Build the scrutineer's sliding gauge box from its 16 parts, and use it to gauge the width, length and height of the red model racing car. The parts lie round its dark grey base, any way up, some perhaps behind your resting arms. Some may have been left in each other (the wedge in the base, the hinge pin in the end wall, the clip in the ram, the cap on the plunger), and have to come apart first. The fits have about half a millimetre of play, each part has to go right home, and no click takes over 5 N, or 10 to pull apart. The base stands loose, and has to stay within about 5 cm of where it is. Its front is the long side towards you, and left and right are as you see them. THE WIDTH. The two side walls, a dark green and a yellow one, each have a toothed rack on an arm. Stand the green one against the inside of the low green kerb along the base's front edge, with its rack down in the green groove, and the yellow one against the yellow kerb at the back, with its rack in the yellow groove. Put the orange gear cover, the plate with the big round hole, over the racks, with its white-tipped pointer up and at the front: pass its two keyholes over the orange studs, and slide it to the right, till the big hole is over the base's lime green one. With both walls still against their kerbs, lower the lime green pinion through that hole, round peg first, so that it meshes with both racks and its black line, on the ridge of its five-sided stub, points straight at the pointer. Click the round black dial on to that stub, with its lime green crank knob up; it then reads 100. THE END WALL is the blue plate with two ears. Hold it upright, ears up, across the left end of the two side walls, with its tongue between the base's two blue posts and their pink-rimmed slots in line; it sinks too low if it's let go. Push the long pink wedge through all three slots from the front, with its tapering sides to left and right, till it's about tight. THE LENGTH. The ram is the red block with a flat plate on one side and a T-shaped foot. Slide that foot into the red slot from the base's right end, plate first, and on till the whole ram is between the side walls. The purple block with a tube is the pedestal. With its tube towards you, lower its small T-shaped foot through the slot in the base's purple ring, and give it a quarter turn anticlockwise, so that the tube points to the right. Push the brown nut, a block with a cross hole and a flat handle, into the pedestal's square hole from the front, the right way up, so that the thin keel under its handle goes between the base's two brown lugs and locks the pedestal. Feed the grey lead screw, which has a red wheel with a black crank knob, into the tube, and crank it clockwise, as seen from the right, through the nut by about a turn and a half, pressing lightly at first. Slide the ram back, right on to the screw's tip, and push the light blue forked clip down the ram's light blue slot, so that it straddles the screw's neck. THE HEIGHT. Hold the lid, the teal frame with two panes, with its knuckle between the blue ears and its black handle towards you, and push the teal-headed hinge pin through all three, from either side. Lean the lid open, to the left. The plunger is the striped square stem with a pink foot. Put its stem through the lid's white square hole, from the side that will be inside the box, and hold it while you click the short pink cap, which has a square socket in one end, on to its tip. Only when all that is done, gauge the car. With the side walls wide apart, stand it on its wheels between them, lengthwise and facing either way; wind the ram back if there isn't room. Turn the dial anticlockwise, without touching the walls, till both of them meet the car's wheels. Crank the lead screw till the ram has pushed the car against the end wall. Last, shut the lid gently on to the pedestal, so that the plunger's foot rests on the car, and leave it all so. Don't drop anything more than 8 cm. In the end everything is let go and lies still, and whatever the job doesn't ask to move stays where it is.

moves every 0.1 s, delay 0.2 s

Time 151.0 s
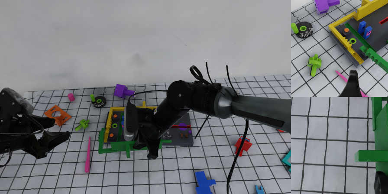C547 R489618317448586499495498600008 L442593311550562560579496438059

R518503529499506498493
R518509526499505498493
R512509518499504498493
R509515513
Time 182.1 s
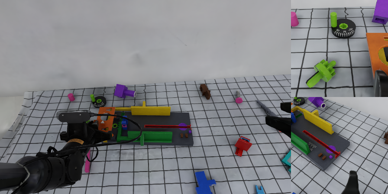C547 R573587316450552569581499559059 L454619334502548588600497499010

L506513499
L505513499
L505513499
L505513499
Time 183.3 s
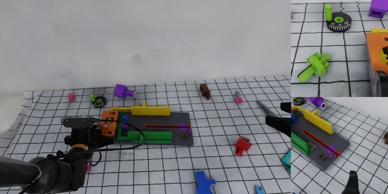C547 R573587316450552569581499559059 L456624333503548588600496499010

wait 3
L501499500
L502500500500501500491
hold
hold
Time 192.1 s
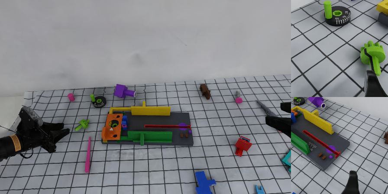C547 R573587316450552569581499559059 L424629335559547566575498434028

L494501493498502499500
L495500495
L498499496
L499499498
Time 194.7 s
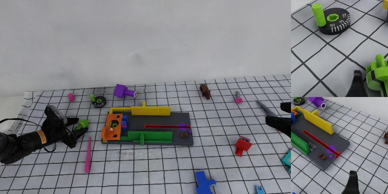C547 R573587316450552569581499559059 L435638346556547568573510433052

L500503502
L500503502
L500503502500499502460
L500503501500499501460
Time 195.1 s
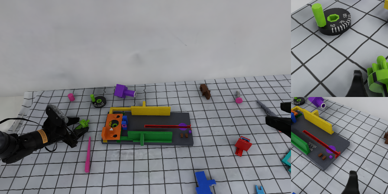C547 R573587316450552569581499559059 L435638346556548568573511433045

L501502501500499501462
L501502500500500501466
L501502499500500500466
L500502499499500500466
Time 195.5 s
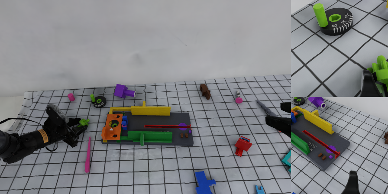C547 R573587316450552569581499559059 L435638347555548569574512433035

L500496498
L500491498
L500482498
L500473498
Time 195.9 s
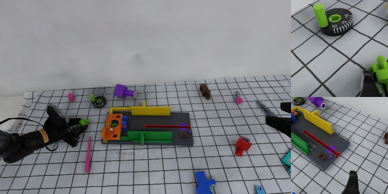C547 R573587316450552569581499559059 L435638347554548569574511434035

L501476498
L501485498
L500492499
L500494499
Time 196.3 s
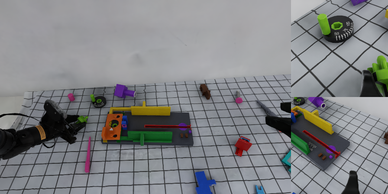C547 R573587316450552569581499559059 L435633347554549568574511433035

L500494499
L500494499
L500495499
L500496499
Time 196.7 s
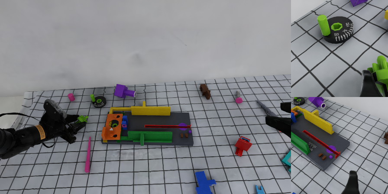C547 R573587316450552569581499559059 L435632346554549568574511433035

L501498499
hold
hold
hold
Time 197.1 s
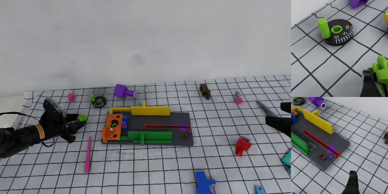C547 R573587316450552569581499559059 L435631346555549568574511433035

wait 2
L496499505501497501490
L491499510501494502490
L480498520501487503490
L470498529500482505490
L474498525500485505490
L471496527500483505490
L468495528500480504490
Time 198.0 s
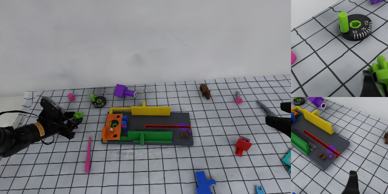C547 R573587316450552569581499559059 L428632353541551576583514446035

L475495523500484503490
L472495521499482503490
L470495521498480502490
L466494522497477501490
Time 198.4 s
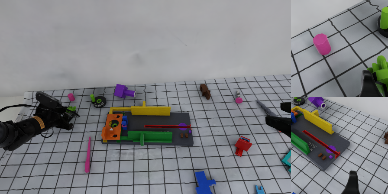C547 R573587316450552569581499559059 L421631358527553581591515460035

L464493521497475500490
L467494516496475498490
L470495513495475497490
L475497509494476495490
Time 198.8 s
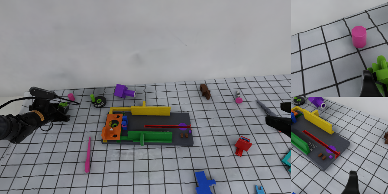C547 R573587316450552569581499559059 L410631364503557582598513488035

L479498507494477493490
L485499504493478491490
L490500502492479489490
L497501499492480487490
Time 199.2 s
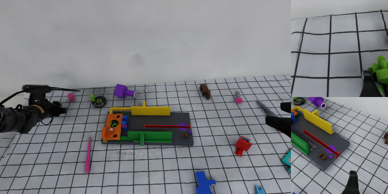C547 R573587316450552569581499559059 L404631366488563577599506510035

L502502498492481486490
L509502497492482484490
L515502497491483482490
L522502497491485481490
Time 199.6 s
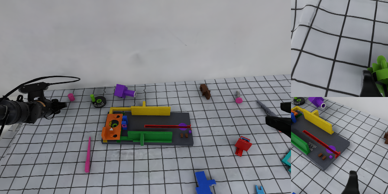C547 R573587316450552569581499559059 L403633365482572567595495530035

L527501497491487480490
L533499497492490479490
L537498497492491478490
L542495497492493477490
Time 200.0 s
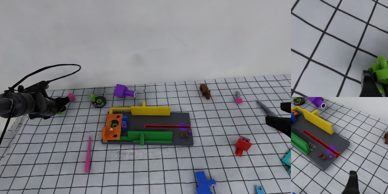C547 R573587316450552569581499559059 L410634363488581557585480548035

L547493498492495477490
L550491498493497477490
L551489499493498477490
L538490500495500483490
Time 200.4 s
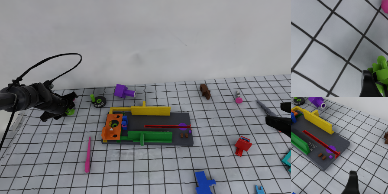C547 R573587316450552569581499559059 L422633362504587549573465558035

L528499501497501488490
L520508502498501492490
L514514502499502495490
L510518501499502497490
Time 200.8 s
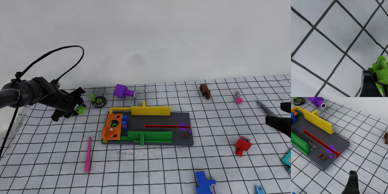C547 R573587316450552569581499559059 L431631362516587546565456561035

L507516501
L505513500
L505509500
L505506500
